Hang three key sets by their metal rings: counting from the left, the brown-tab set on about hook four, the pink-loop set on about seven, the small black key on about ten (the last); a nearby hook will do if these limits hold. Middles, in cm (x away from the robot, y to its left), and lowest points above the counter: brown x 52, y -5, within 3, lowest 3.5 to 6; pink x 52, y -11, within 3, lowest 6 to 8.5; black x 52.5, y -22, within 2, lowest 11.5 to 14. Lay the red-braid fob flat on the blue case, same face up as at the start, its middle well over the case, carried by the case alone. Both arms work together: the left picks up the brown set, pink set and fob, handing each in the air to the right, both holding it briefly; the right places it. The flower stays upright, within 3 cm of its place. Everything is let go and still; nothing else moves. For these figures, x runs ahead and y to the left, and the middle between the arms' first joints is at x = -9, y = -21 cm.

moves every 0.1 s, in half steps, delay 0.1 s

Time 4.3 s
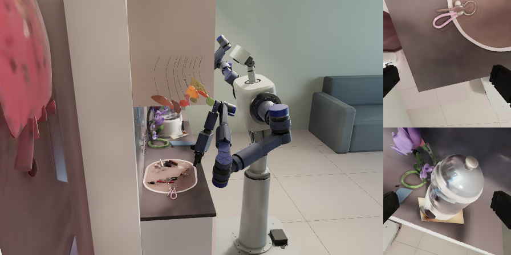C520 R498607809421560488460465585082e546602893 L503675612471594482519524595082e529643547

L410582605521456490500e459542584
L417590599515456492500e462542586
L426588588511460493500e471538583
L440580572507466495500e480532572
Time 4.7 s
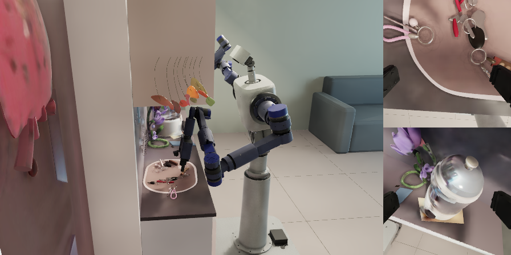C520 R498607809421560488460465585082e546602893 L486690632482598489491509599082e521650563

L456562552504474496500e486524555
L475540527502484500500e495514532
L489516507498494500500e499506512
L496504496
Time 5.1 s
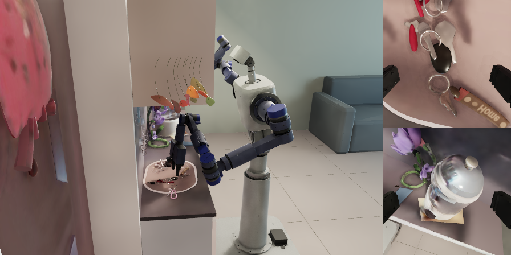C520 R498607809421560488460465585082e546602893 L477703645487599491471505596082e518656574

L497500492
L497500490
L497500492
L497500492
L499502492
L497502492
L497500492
L497500492
L497500492
L497502492
L497502492
L498500496
L498500496
L498500496
L499500494
L499500494
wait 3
L501508494502490502481
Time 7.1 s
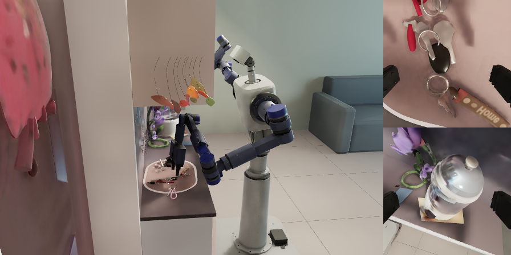C520 R498607809421560488460465585082e546602893 L477703645487599491471505596082e518656575

L501516492504480504481
L501524492502480502477
L499528492502484502485
L498518496502492502494
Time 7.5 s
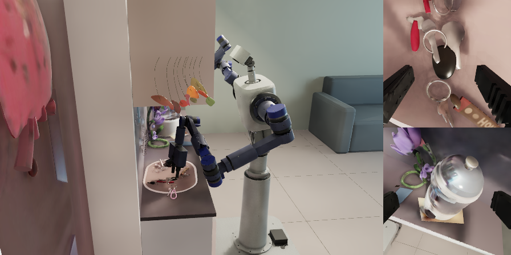C520 R498607809421560488460465585082e546602893 L477707643486599490460504591052e519658574

L498516496
L498522498
L498520498
L498514498
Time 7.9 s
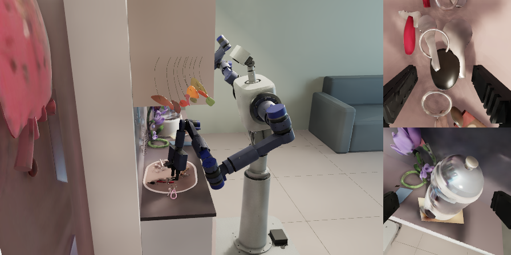C520 R498607809421560488460465585082e546602893 L476711643486599490457503590049e521660573

L498508498500500500460
L500502498500498500460
L500502498500498498465
L500502498498500498468
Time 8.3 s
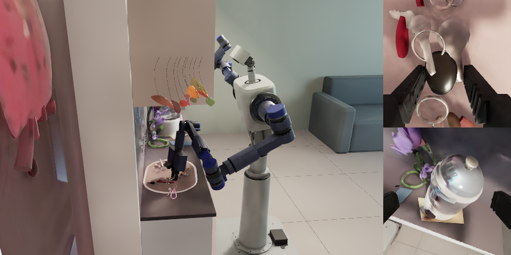C520 R498607809421560488460465585082e546602893 L476712643485599491457501590033e521661573

L500502498498500500468
L500502498500500500468
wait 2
L498488500
L496474500
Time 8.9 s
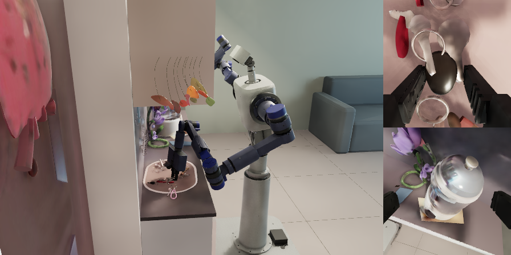C520 R498607809421560488460465585082e546602893 L476712643486599491457502590033e521660573

L500454498
L506438501
L508428501
L510422501
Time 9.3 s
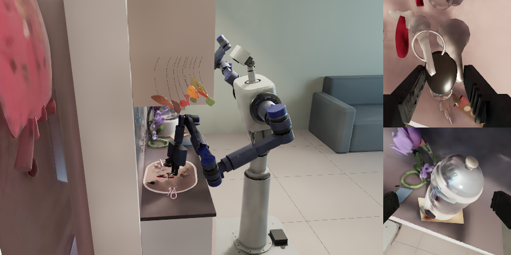C520 R498607809421560488460465585082e546602893 L476704642487599490457503590033e519657574

L504452502494546495490
L500486502487592491490
L500500498485602490490
L498500498485602488490
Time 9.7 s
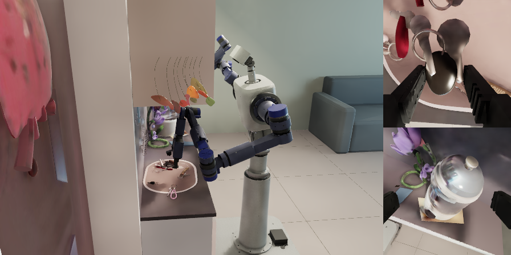C520 R498607809421560488460465585082e546602893 L478694643487599490502510599033e516650573

L498500498485602488490
L498498500487602489490
L500498498493556493490
L500498498498510500490
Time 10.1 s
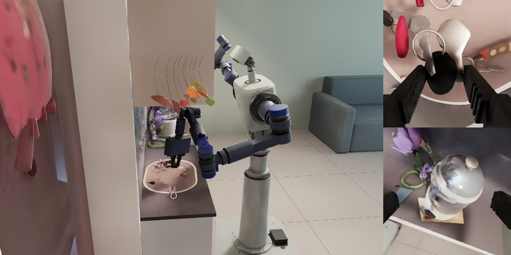C520 R498607809421560488460465585082e546602893 L478694643487599490568516571033e515644571

hold
hold
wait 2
L503502508502506498490e500502500
L515504528509520495490e504508498
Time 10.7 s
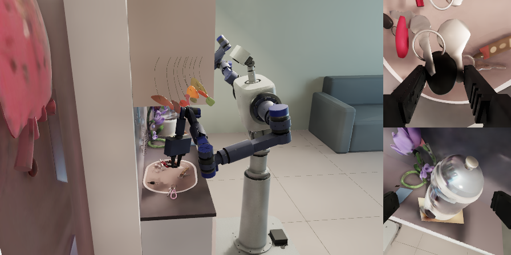C520 R498607809421560488460465585082e546602893 L478694643487599490570516569033e515644571

L531506550519536492490e507516495
L547504568525550489490e511522491
L556498577529558489490e511524491
L559490581533560494490e513526491
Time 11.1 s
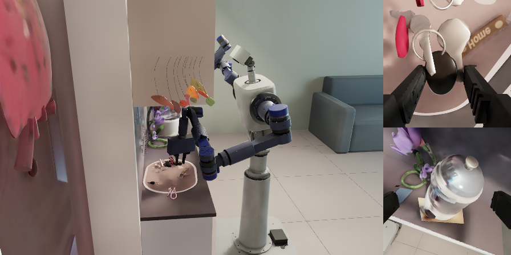C520 R498607809421560488460465585082e546602893 L485694655493599508589503546033e516647570

L560484577534558498490e513526489
L555482568532550500490e513524491
L543482551526538501490e511518493
L525486529516522500490e506512497
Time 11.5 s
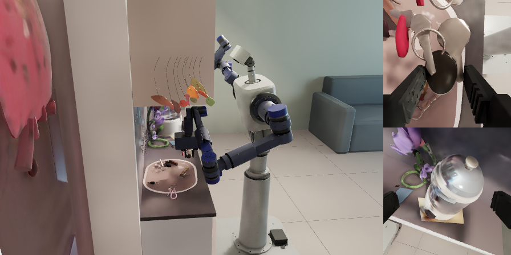C520 R498607809421560488460465585082e546602893 L496691669501595530599496509033e519651568

L509494511506508501490e502504498
hold
hold
hold
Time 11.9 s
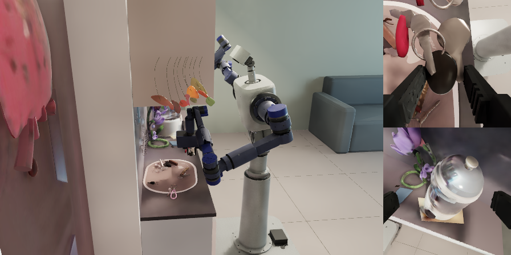C520 R498607809421560488460465585082e546603893 L499689672504593537600496499033e520653568

hold
R496504498500498498500e496506500
R487516491498494496500e484524498
R474534479495488491500e470548497
R463554468494482485500e459574491
R457574455492476481500e451596485
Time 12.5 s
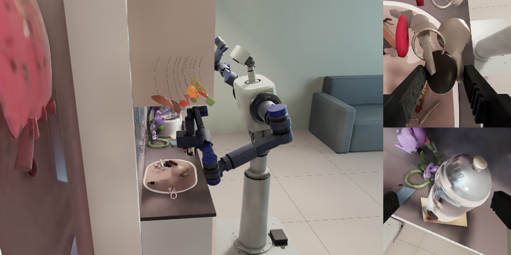C520 R495612806425563482454468583082e542609892 L499689673504593537600496499033e520653568

R454590441490472481500e443618474
R458602423488468481500e446632462
R468618408486464478500e455646451
R484628394486460480500e467656438
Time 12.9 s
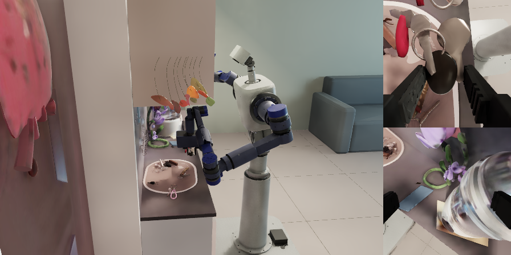C520 R485631792440571463433481572082e532634886 L499689673504593537600496499033e520653568

R503632380484460482500e480658425
R523630366484458484500e495656413
R544622354483456486500e509650402
R567606348481456490500e522638396
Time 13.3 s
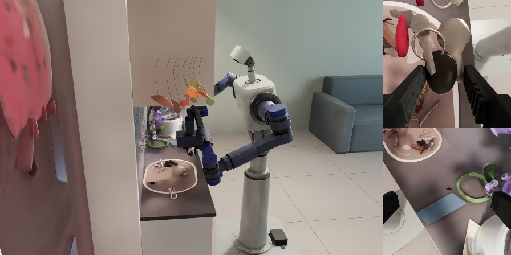C520 R485655770460572443415494552082e528662873 L499689673504593537600496499033e520653568

R583586348481458494500e536626393
R595566353480460498500e544610394
R599544364478464500500e549592399
R598524378478468502500e550576407
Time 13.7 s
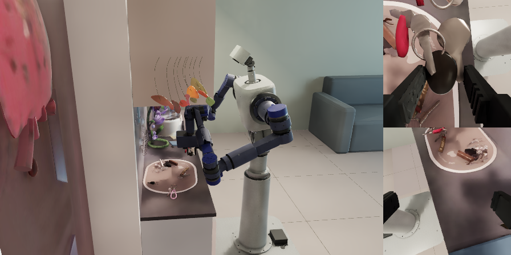C520 R501674738484564425403502522082e534689851 L499689673504593537600496499033e520653568

R590508397481474504500e545558418
R577498420483480504500e538542432
R559494442487484505500e530528451
R534494466492490501500e515516470
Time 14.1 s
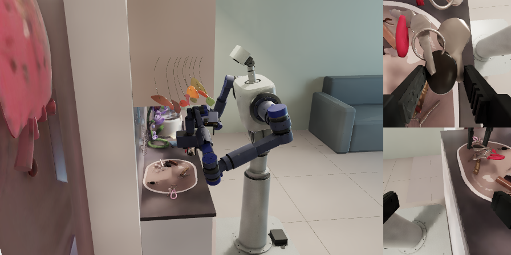C520 R521677715500552415400501501082e544702834 L499689673504593537600496499033e520653568

R511496487e506506487
hold
hold
hold
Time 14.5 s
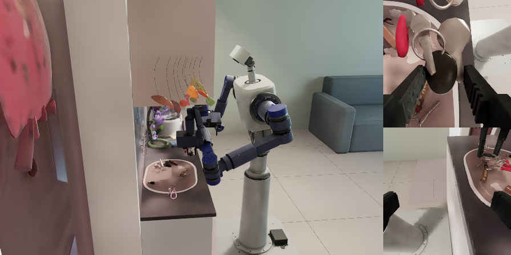C520 R524676712502550413400500498082e545704829 L499689673504593537600496499033e520653568

hold
R491502493502504500500e491500489
R466506476506508497500e470498464
R439510453513514493500e441492435
R423512435519520494500e421482411
R422508423520520498500e412470400
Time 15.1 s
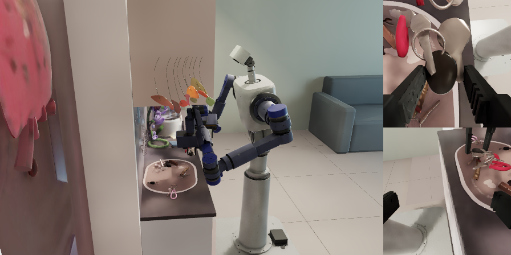C520 R517678707498554416400504505082e540703823 L499689673504593537600496499033e520653568

R428504420522520502500e413458398
R440500427524520505500e422452405
R454496443519518506500e440456423
R474496465511510505500e465470454
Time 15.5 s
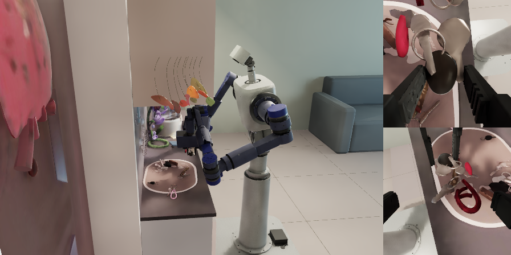C520 R501680690484568428403501523082e522695802 L499689673504593537600496499033e520653568

R491498487e488488485
hold
hold
hold
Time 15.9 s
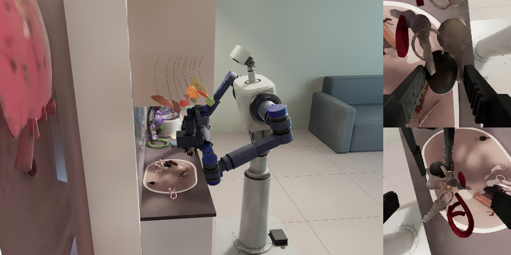C520 R499680687481570431403499525082e518692797 L499689673504593537600496499033e520653568

hold
R497508492
R494518485
R494520483
R496516485
R496518485502498500495
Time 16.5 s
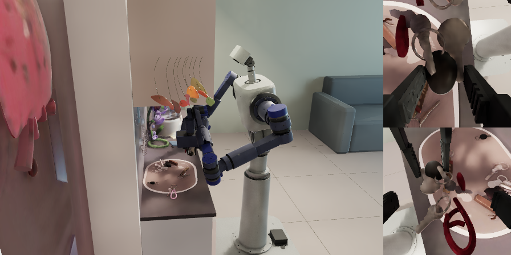C520 R497683685481570432403499526082e519693796 L499689673504593537600496499033e520653568

R496520483502498500495
R494520483
R495516487
R497514488
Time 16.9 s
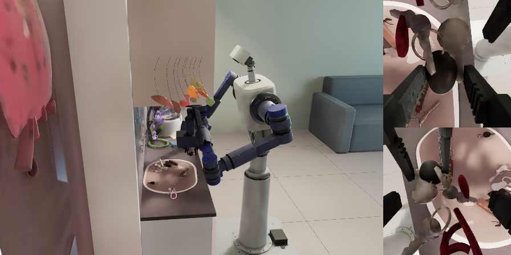C520 R496687682481571432403498525078e520693795 L499689673504593537600496499033e520653568

R498514486
R497510492502500500460
R498502498502500500460
R500500500500500500460
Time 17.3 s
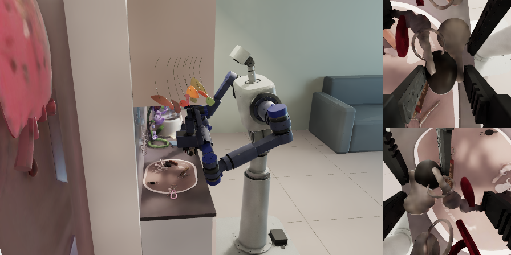C520 R495689680481571432403498525064e521694794 L499689672504593537600496499033e520653568

R500500500500500500460
R500500500500500500460
R500500500500500500460
hold
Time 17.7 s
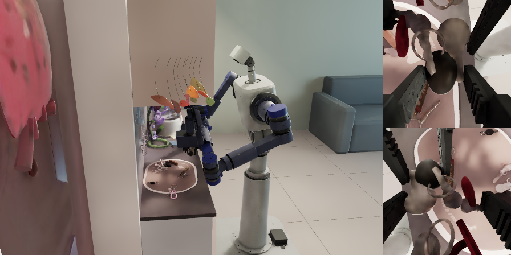C520 R495689680481571432403498525063e521694794 L499689672504593537600496499033e520653568

hold
L500500500500500500519
L500500500500500500519
L500500500500500500515
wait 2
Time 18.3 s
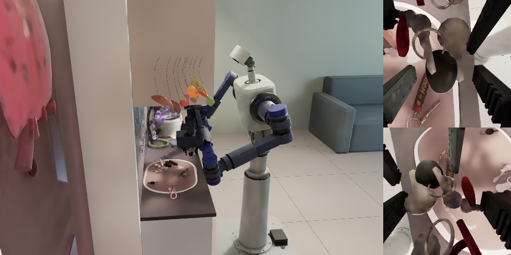C520 R495689680481572433403498525063e520693794 L499689672504593537600496499050e519652567

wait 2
R505484513 L499476490
R507468525 L498452480
R509462529 L496442477
R507462531 L498442478
R502478518 L497466488
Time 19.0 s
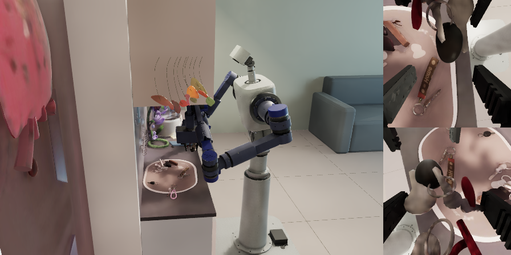C520 R497683684482572433403498525063e519692795 L499680669504593537600496499050e519648566

R500494504 L498490498
hold
hold
R498506504e502502504
R492518515504510498490e503504510
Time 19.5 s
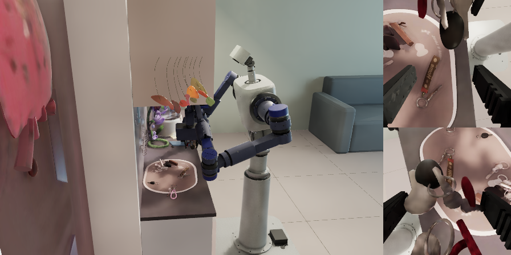C520 R497682686482572433403498525063e518692796 L499677668504593537600496499050e518646565

R484534532510522499490e506506515
R476548550514530500490e512510523
R471558565514538500490e515512532
R469560579514548500490e518514536
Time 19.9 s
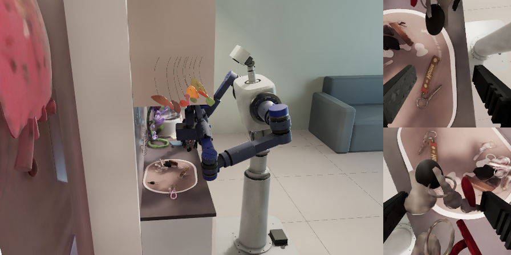C520 R493689694471576442409497542063e519693799 L499677668504593537600496499050e518646565

R468558591514554504490e520514538
R469552603511558505490e521514543
R472544612507560509490e525514547
R477532616505562513490e527512549
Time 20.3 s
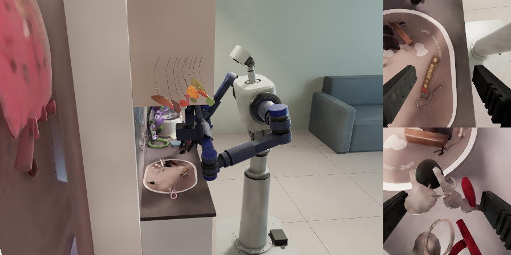C520 R487700711452580463430492571063e523695807 L499677668504593537600496499050e518646565

R483522619500562514490e525510547
R487510615494560517490e525508547
R494500610492556519490e525506545
R499492602490552521490e524506541
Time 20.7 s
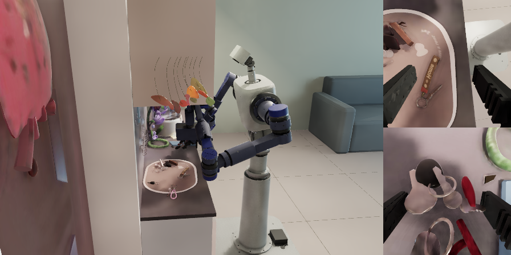C520 R482704739431572492477488597063e529698818 L499677668504593537600496499050e518646565

R504488593490546521490e522504537
R507486579490538517490e519502532
R507486563488530515490e515500526
R507490547491522513490e512500521
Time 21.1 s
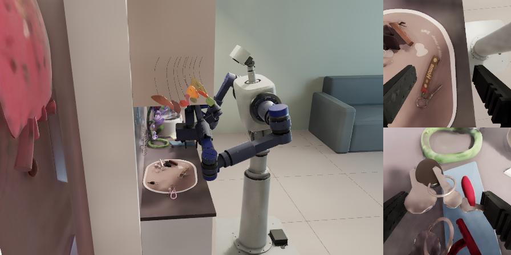C520 R483701757422562511510496599063e533699825 L499677668504593537600496499050e518646565

R505494527495512508490e507500511
R501498508e502500502
hold
hold
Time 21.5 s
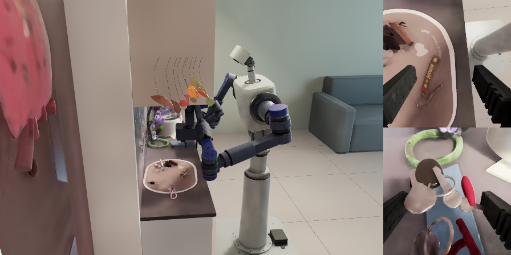C520 R484700762420559515518500598063e534698828 L499677668504593537600496499050e518646565

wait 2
R497510506
R495520510500498498490
R495524511500496496490
R495526510
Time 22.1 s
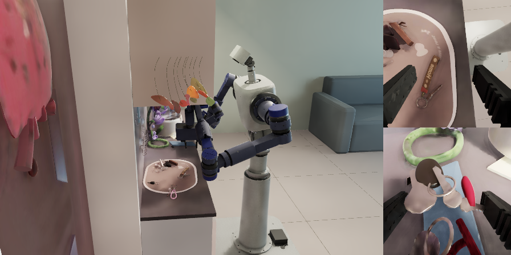C520 R483703763421559513517500599063e536698831 L499677668504593537600496499050e518646565

R495526508
R498520504
R500514502
R500508500
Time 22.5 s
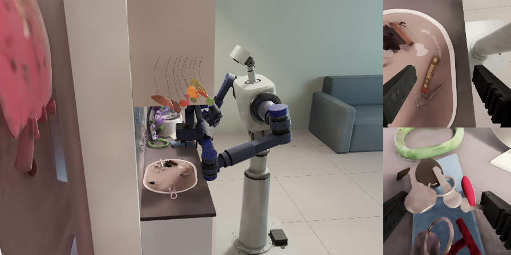C520 R482707764421560513516500599062e537698835 L499677668504593537600496499050e518646565

hold
R500500500500498500514
R500500502500498500514
R500500502502500500512
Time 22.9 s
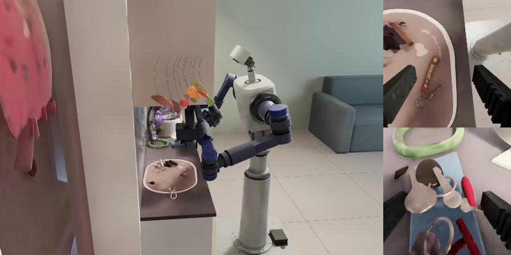C520 R482708765421560513516500599069e538698835 L499677668504593537600496499050e518646565

hold
hold
hold
R519476496
R537450494
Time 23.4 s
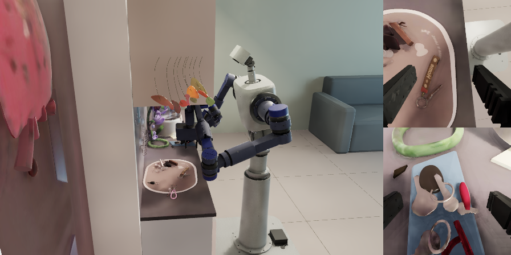C520 R483708765421560513516499599075e537698834 L499677668504593537600496499050e518646565

R541442490
R541442490
R523466494
R504490496
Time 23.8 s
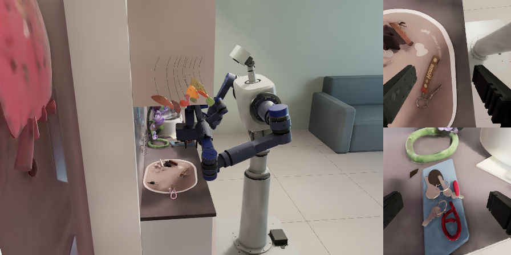C520 R491697763421560513516499599075e535699826 L499677668504593537600496499050e518646565

hold
hold
L494504497500496500500e500502500
L481510492498484498500e502506498
L461518486496470498500e504510496
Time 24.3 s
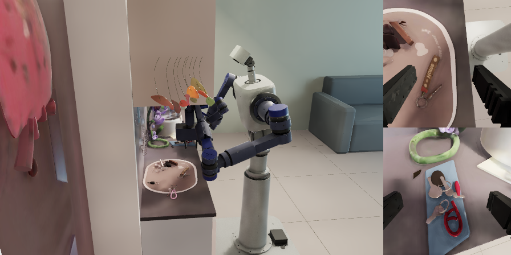C520 R492696763421560513516500599075e534699825 L498677668503593537600496502050e518647565

L442526478496458500500e509516495
L429534470496446500500e511520493
L420540459496438498500e513522493
L417546451496432500500e515526492
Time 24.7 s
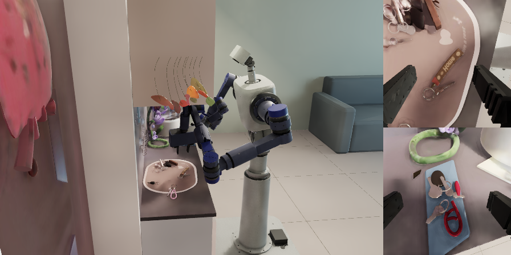C520 R492696763421560513516500599075e534699825 L485683662492594533593495537050e520650564

L416548442496430502500e515526492
L417548434496430502500e517526492
L421548429498428504500e517526492
L431546428497432506500e517526492
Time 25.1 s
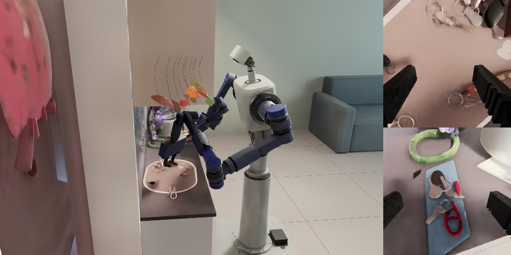C520 R492696763421560513516500599075e534699825 L466693649476595522560496580050e524655562

L439542429499440506500e517522492
L451536436499448506500e515520492
L462530445499458506500e513516495
L472522459499470506500e511512495
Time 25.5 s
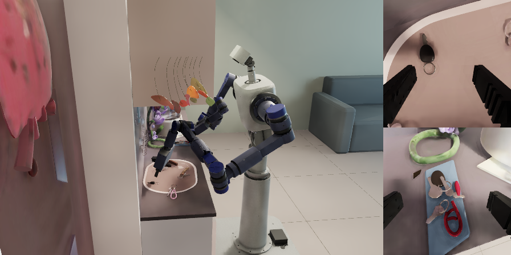C520 R492696763421560513516500599075e534699825 L454701635466593509521498598050e527659561

L485512474500482504500e506508497
L495504491500492502500e502504500
hold
hold
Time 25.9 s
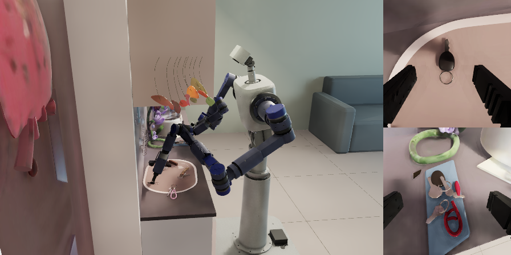C520 R492696763421560513516500599075e534699825 L451703631463593505509499600050e528661560

hold
hold
L494512499500500498488
L492522503500502498488
L494516503500502500495
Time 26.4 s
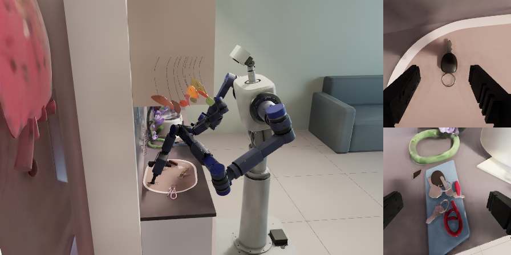C520 R492696763421560513516500599075e534699825 L451704630463593504509499600043e528661560

L494516501
L492518501
L494518501
L494518501
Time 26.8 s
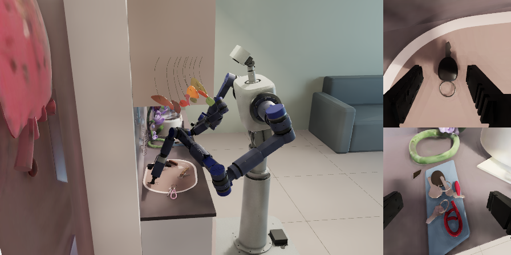C520 R492696763421560513516500599075e534699825 L449709631463593505509499600038e528662561

L494514501
L496512502
L498506502500500500462
L498502500500500500462
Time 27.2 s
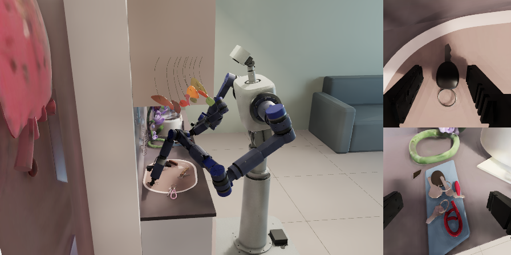C520 R492696763421560513516500599075e534699825 L448711631463593504509499600032e528663562

L500502500500500498475
L502500502500500498482
L502500502500500500482
L500500502500500500482
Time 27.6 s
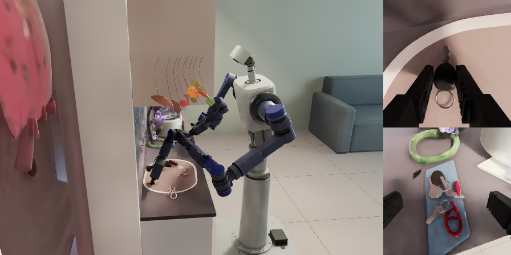C520 R492696763421560513516500599075e534699825 L448711631463593504509499600019e528663562

L500502502
hold
L512482503
L520466504
L539456510
L555450516
L564450521
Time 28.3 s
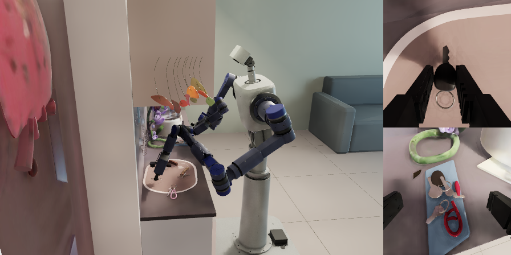C520 R492696763421560513516500599075e534699825 L454705633464593504509499600019e528662561

L566452523
L566452525
L568450524
L539470514482546502490
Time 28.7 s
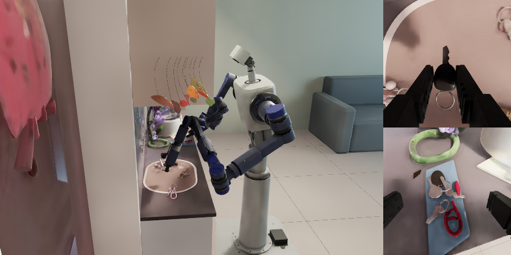C520 R492696763421560513516500599075e534699825 L467696637464593504509499600019e527661561

L508492505465590504490
L498498498461596504490
L500498498461596504490
L498498500461598504490
